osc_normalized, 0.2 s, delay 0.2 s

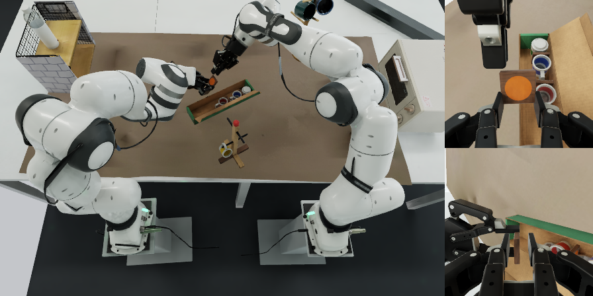R 553 56 162, -36 61 -70, 35 -61 -71, 26. L 510 84 130, 35 -61 -71, -87 -50 0, 39. Camera -203 21 1079, 40 0 -92, 1 -100 0

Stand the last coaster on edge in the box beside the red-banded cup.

[0.000, 0.000, 0.000, 0.000, 0.000, 0.000, 0.41, 0.004, 0.001, 0.002, 0.002, -0.002, 0.002, 0.99]
